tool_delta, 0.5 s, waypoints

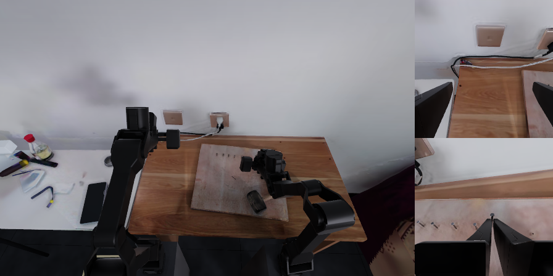R 222 780 522, -12 49 87, 98 18 3, 2. L -179 562 470, 2 66 75, 100 0 -2, 86. Camera 838, 0 77 63, 100 0 0

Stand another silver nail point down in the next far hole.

R487513515498508478498 L500500500500500500500
